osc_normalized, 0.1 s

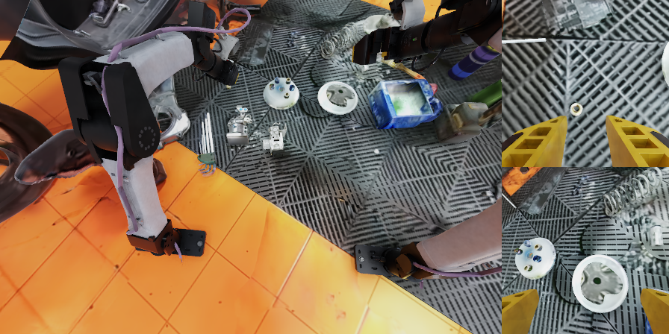R 517 -208 191, 55 35 -76, 33 -93 -19, 93. L 549 199 73, 48 -24 -85, -45 -90 0, 36. Camera 73 59 560, 29 6 -95, 8 -100 -4

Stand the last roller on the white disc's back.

[0.000, 0.000, 0.000, 0.000, 0.000, 0.000, -0.98, 0.001, 0.025, -0.050, 0.003, 0.005, 0.001, 0.22]
